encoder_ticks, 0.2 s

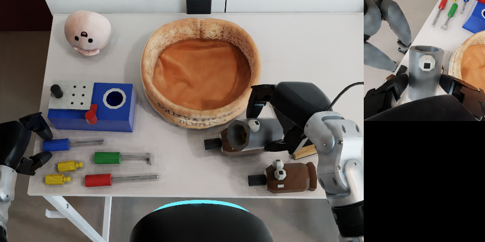R joints -20 -31 9 -8 -33 13 43, 311 -97 110, -21 52 -83, 88 46 7, 47, tips -17 57 128, -18 113 126, -50 44 58. L joints -12 44 -7 43 29 -24 11, 311 292 15, 25 -43 -87, 96 -2 28, 20, tips 8 71 122, 10 98 129, 46 41 54. Camera 1 3 849, 40 4 -92, 3 -100 -3
1816,1699,2149,1953,1673,2197,2535,47,-17,57,128,-18,113,126,-50,44,58,1914,2544,1965,2540,2379,1772,2169,20,8,71,122,10,98,129,46,41,54

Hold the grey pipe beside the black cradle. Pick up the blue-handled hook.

1827,1701,2138,1954,1666,2220,2525,0,-17,57,128,-18,113,126,-50,44,58,1914,2543,1965,2540,2379,1772,2169,8,8,71,122,10,98,129,46,41,54
